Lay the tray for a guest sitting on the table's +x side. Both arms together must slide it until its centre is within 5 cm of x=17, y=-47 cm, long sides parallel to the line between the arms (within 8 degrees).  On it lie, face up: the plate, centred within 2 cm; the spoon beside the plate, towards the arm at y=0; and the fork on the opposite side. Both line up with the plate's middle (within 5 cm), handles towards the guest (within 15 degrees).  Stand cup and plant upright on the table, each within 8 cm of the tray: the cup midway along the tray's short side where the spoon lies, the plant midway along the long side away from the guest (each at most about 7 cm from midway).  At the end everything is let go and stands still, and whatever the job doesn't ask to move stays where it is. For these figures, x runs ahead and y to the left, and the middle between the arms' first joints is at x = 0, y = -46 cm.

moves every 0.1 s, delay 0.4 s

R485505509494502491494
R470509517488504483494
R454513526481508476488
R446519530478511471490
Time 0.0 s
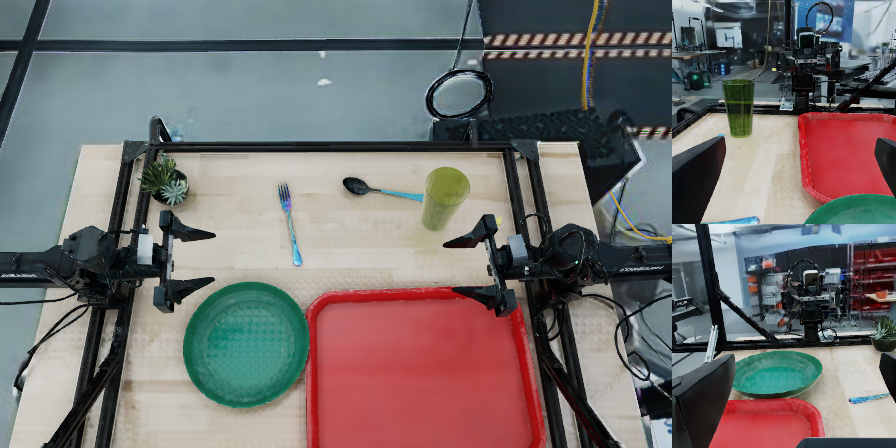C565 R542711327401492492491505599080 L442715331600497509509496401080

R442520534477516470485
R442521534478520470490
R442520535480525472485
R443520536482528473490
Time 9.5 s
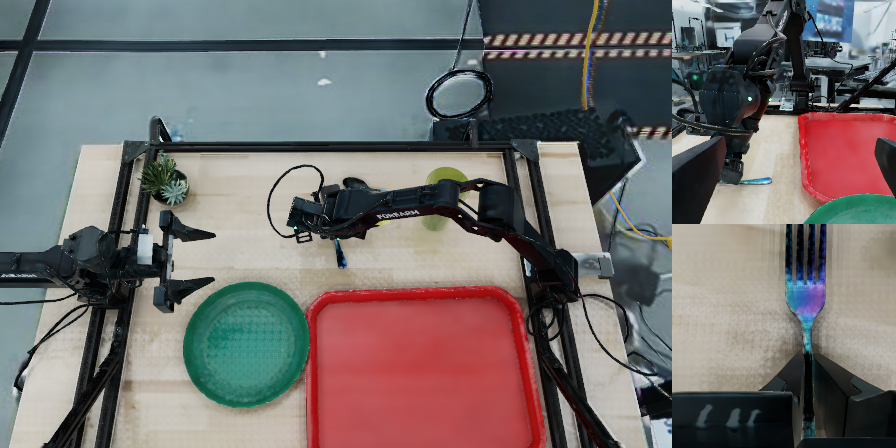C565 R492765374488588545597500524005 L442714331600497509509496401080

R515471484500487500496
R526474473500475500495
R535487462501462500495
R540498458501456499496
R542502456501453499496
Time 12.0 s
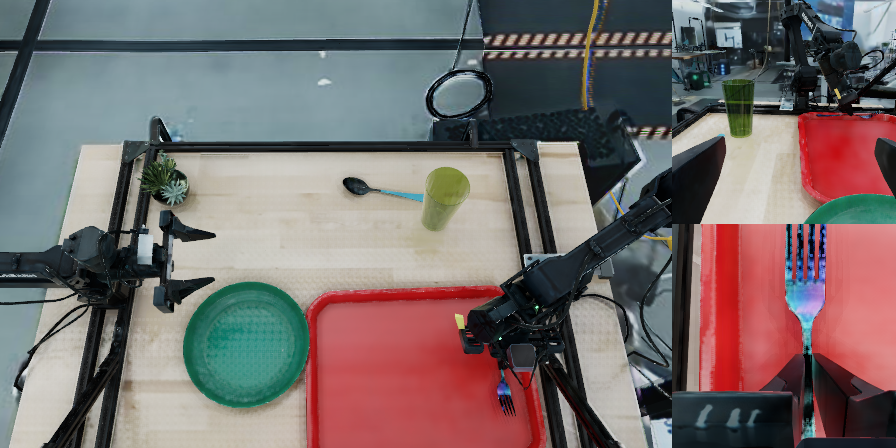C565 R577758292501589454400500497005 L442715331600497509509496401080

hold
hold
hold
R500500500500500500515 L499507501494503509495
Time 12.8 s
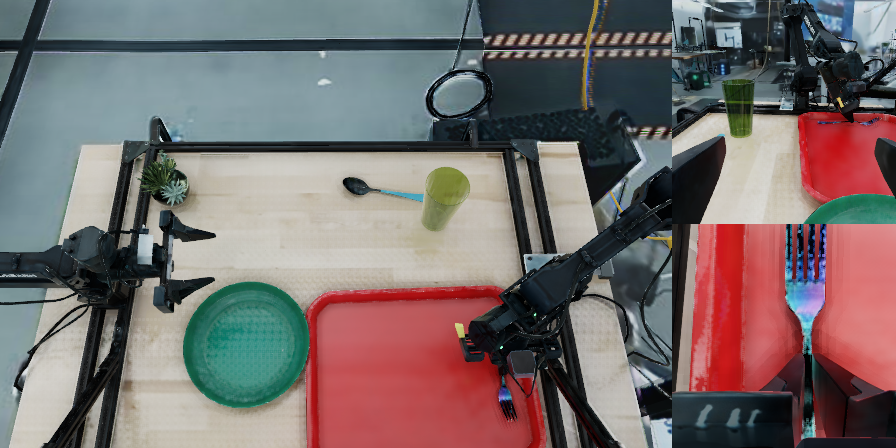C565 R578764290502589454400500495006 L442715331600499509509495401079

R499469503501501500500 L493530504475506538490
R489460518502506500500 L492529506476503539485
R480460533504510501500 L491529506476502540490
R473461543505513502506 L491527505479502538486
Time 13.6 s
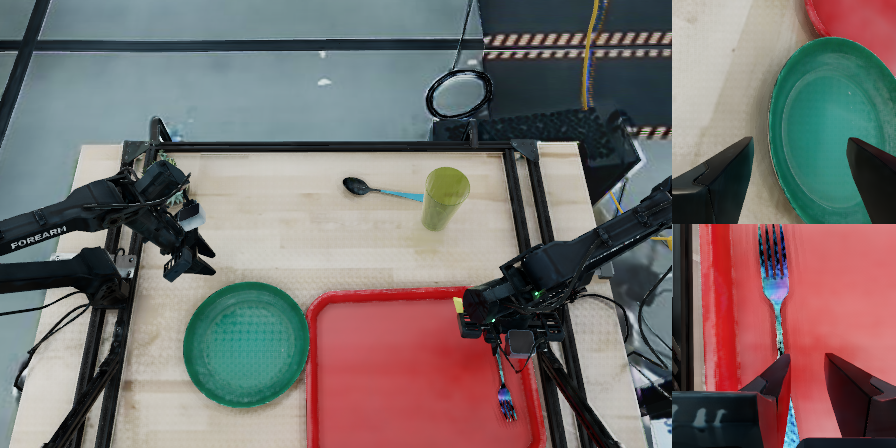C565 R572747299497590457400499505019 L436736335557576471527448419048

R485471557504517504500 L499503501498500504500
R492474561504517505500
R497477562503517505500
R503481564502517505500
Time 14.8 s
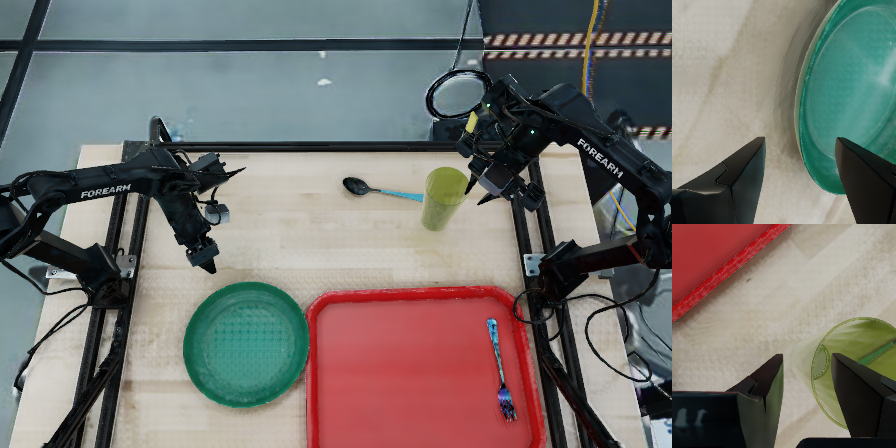C565 R560718367460590482426480564026 L433743336525584453547447430037

hold
hold
hold
R492510493496501496500 L503514492
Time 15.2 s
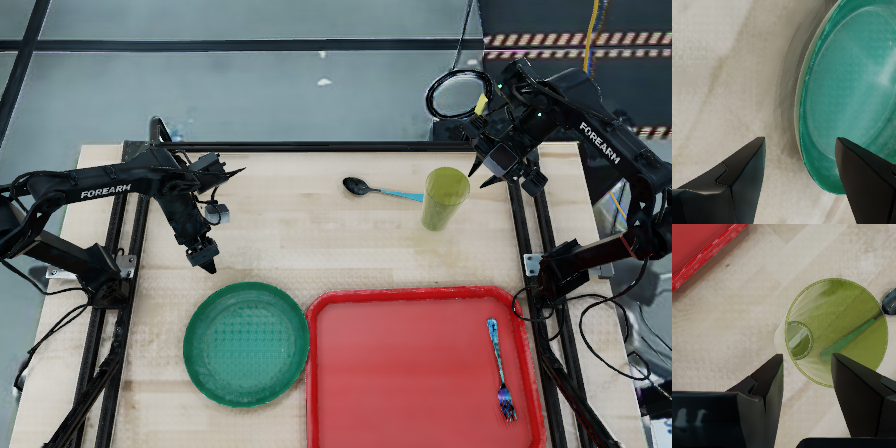C565 R562717373457589484430478568026 L433743336525584453547447430037

R485520485492501492500 L506527483
R486527485492501492500 L508533479
R491527490494501494500 L508531481
R495523495497500497500 L506524485
R497517498 L505517489
R500512499 L504511494
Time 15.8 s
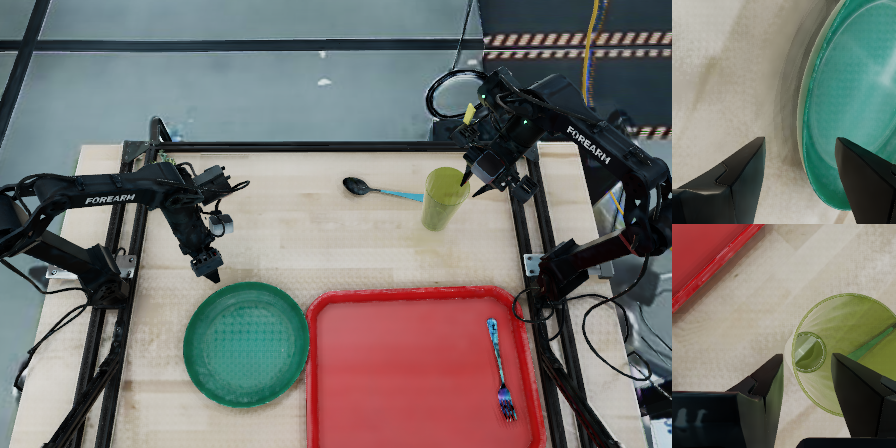C565 R558722369463590478429488570026 L435750332525585453547447429037

R500508500 L503508496
R500505499499500499474 L501505497501500500464
R500502500500500500474 L500502499501500499464
R500501500500500500485 L499501500500500500477
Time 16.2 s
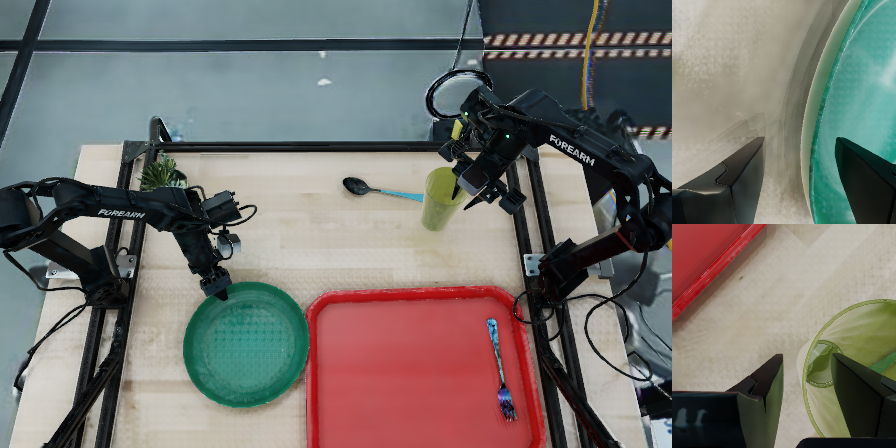C565 R557730367466591475429493570026 L437759327525585453547447430037

hold
hold
hold
hold
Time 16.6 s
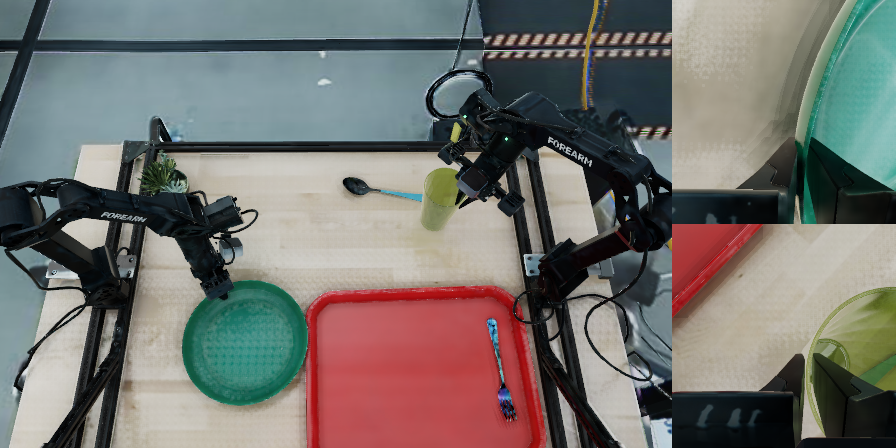C565 R557732367466591475429493570004 L438760326526584453547446430003

R497489500 L501488500
R494478499 L503476500
R474476498 L518467495500498499499
R458483496 L531466490499495498499
R446491496 L543478485499491499499
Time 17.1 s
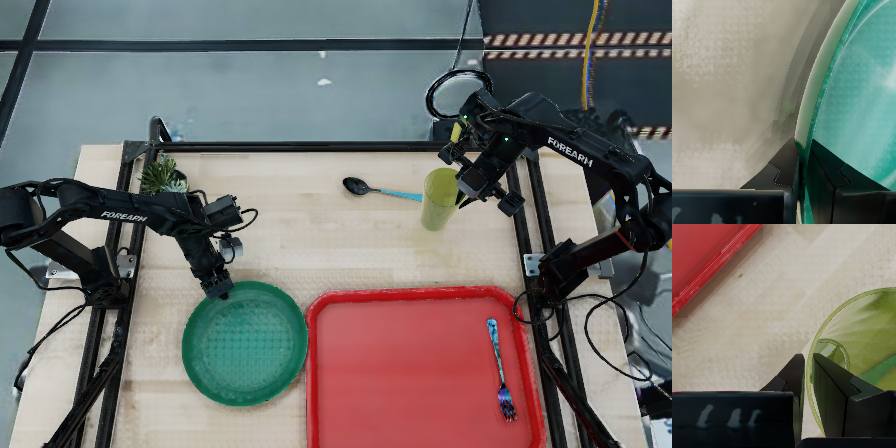C565 R556731367466591475429493570004 L438759326526584453547446430002

R442495496 L549491484499490500499
R440497495 L552497482499489499499
R440498494 L553496482499489498499
R441498495 L553497482499489499499
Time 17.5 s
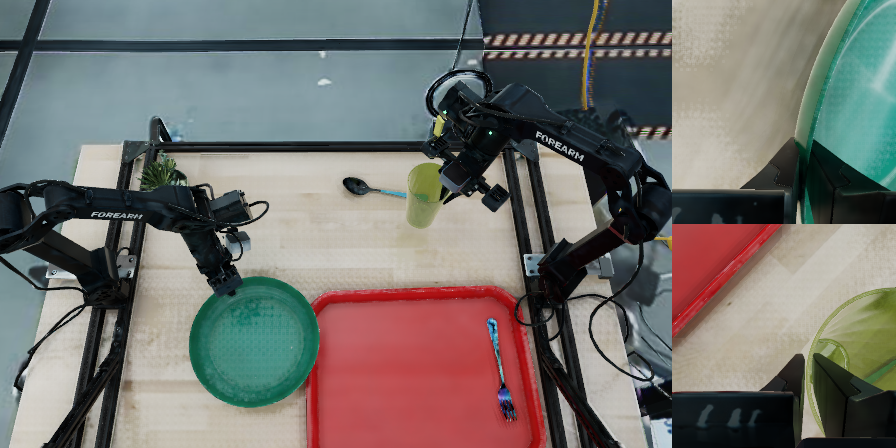C565 R545724365467591475429494570004 L446749324527585455550448431002

R441497495500500501496 L554497482499489499499
R442497495 L554496482499489499499
R442496495 L553496481499489499499
R454504496 L554495480499489499499
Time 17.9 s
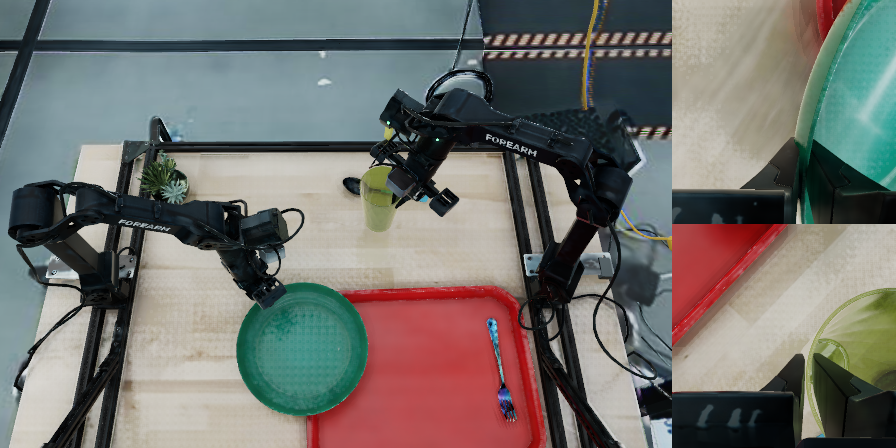C565 R521724363467591475429494570004 L466749318534585460560448439002

R465510497 L554496480499489499499
R481515498 L554496480499490499499
R490514500 L553497480499490500499
R496512500 L541507485499492500499
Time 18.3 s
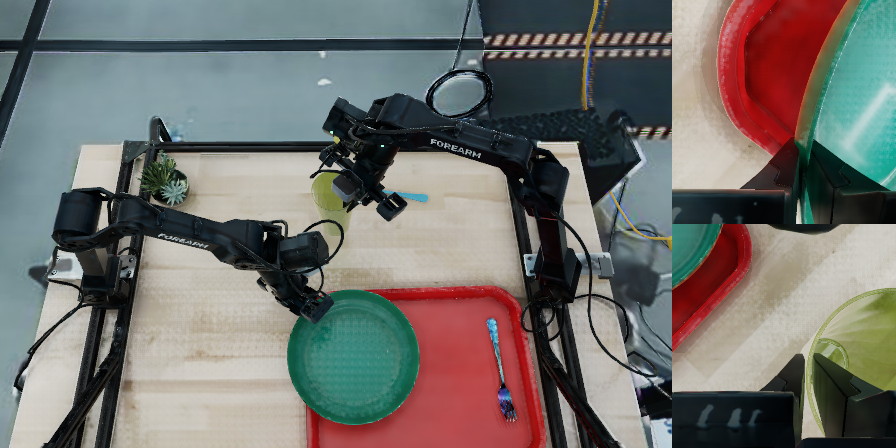C565 R498724360467591475429494570004 L488749312539586467568448448002

R497508501 L529517489499495499499
R498503500 L515520495
L508517496
L504510499
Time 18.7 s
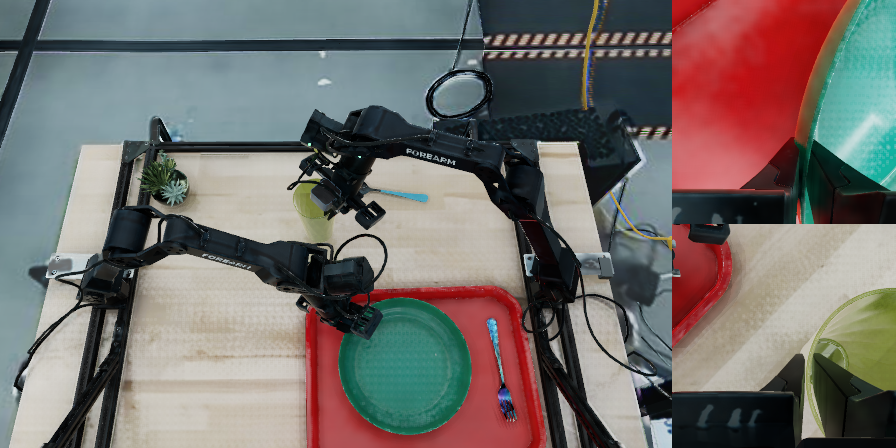C565 R491730359467591475429494570004 L509749306544586473575449458002

L503508498
L501504499
hold
hold
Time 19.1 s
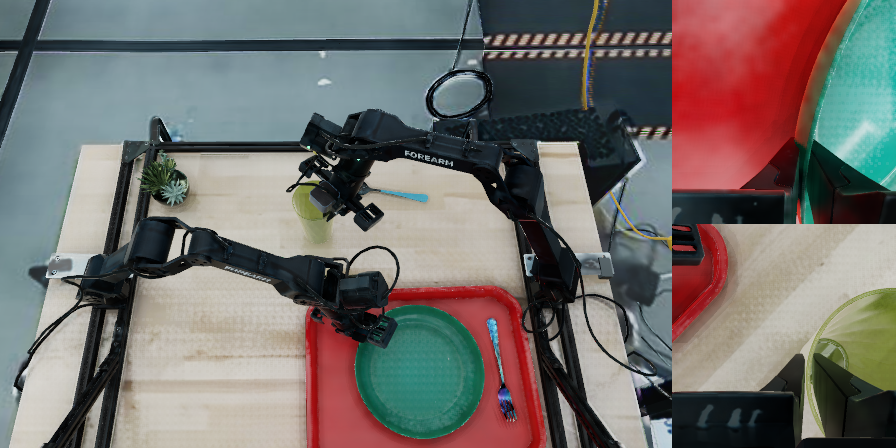C565 R491732359467591475429494570004 L515757304545586474576448460002

hold
hold
hold
R500499501500500501523 L500499500500500500529
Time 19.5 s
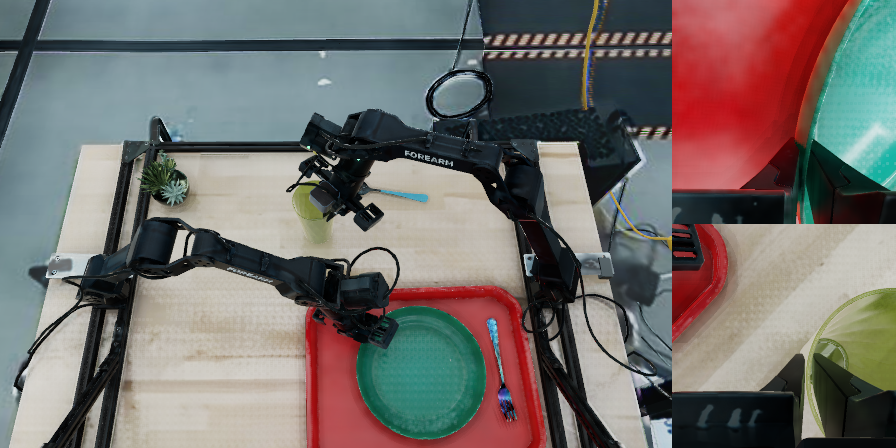C565 R490732359467591475429494570004 L515758304545585474576448461002

R500499500500500501523 L500500500500500500529
R500500500500500500518 L500500500500500500522
L500498499499500500505
R500485500 L494486505
R501471500 L486474509
R510463512502510502500 L480465521505502500500
R520466525504521502500 L477461530511504500500
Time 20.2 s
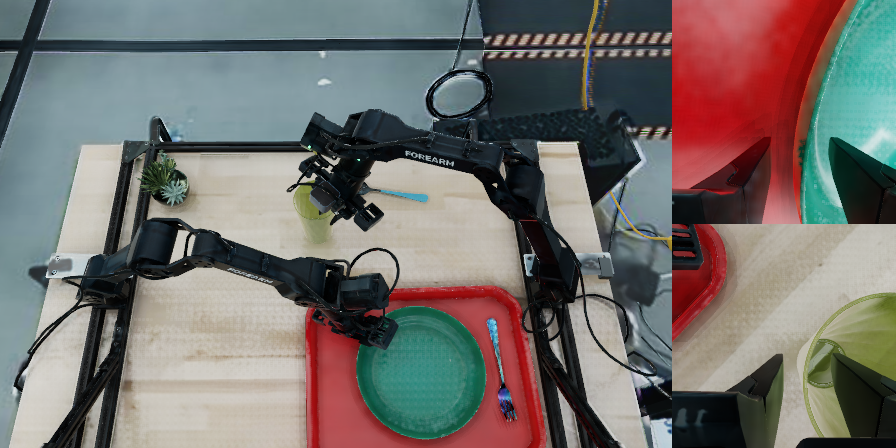C565 R490731360466591475429493570026 L515759304545585473576448461030

R528489540503532500500 L477462542517507501500
R533509547501536497500 L479464549522509501500
R534528546498536488500 L479466551523510502500
R533534543495535481500 L479466551523510502500
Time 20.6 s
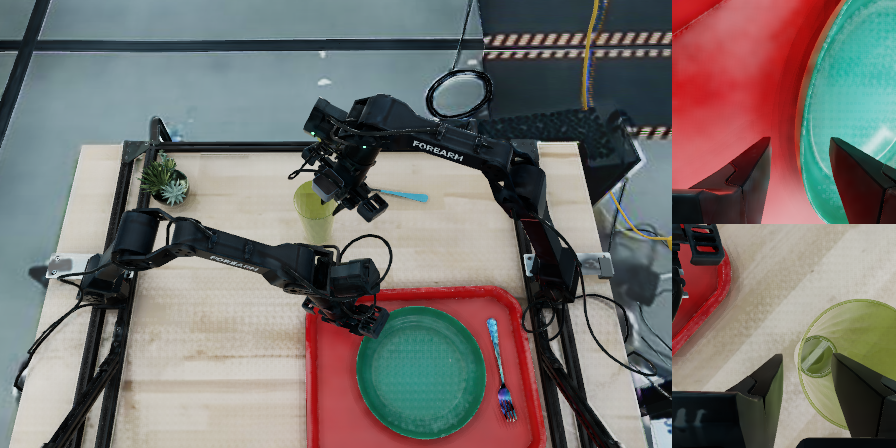C565 R493721362464591479435491576026 L509749309544587476575450458031

R528536535494531478500 L479466551523511503500
R527536530494528477500 L479466552523511504500
R520528524497521481500 L480468548522510505500
R515522518499516485500 L482469543520509505500
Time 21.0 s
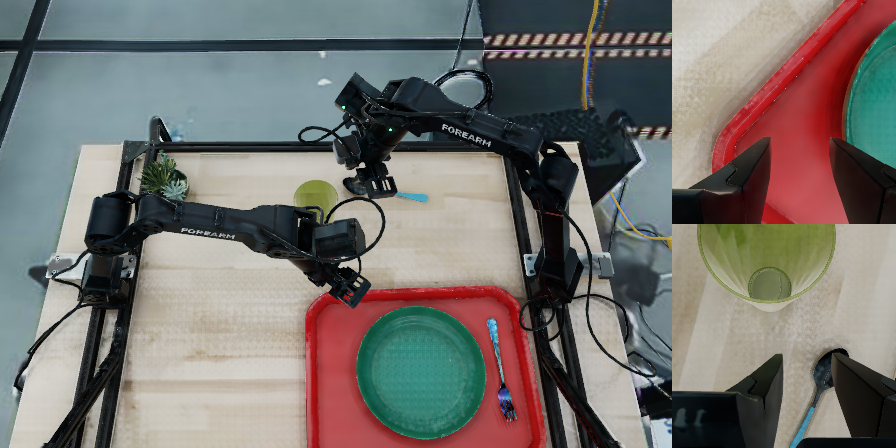C565 R505725381468595499477493597026 L500735327539592496570468436031

R507511509500508492500 L486476534515507504500
R502503502500503498500 L489481526511506504500
L495490514506503502500
L498495504
